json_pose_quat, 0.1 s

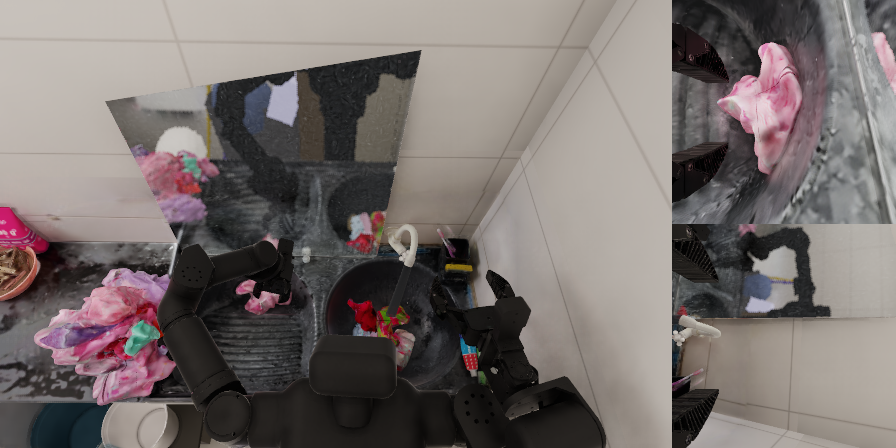R 268 -232 481, 95 12 -28, 13 -99 1, 105. L 432 241 -59, 2 28 -96, -11 -95 -28, 64. Camera -102 47 1264, 53 -2 -85, -1 -100 2
{"right": {"position": [0.268, -0.232, 0.481], "rotation": [0.035, -0.799, -0.055, -0.598], "gripper": 0.105}, "left": {"position": [0.432, 0.241, -0.059], "rotation": [0.141, -0.989, 0.054, -0.005], "gripper": 0.064}}

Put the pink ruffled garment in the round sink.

{"left": {"position": [0.435, 0.247, -0.083], "rotation": [0.140, -0.989, 0.047, -0.007]}}
